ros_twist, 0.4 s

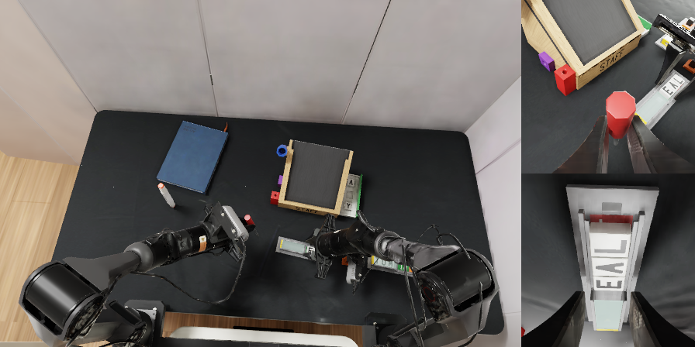R 216 -110 34, 8 42 -90, -98 18 -1, 32. L 241 57 142, 42 -73 -54, -80 -58 16, 14. Camera -15 18 1012, 41 2 -91, 5 -100 1

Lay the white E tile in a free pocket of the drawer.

right_twist: {linear: {x: 0.002, y: 0.000, z: -0.001}, angular: {x: 0.00, y: -0.01, z: 0.00}}
right_gripper: {position: 0.031}
left_twist: {linear: {x: 0.000, y: 0.000, z: 0.000}, angular: {x: 0.00, y: 0.00, z: 0.00}}
left_gripper: {position: 0.000}
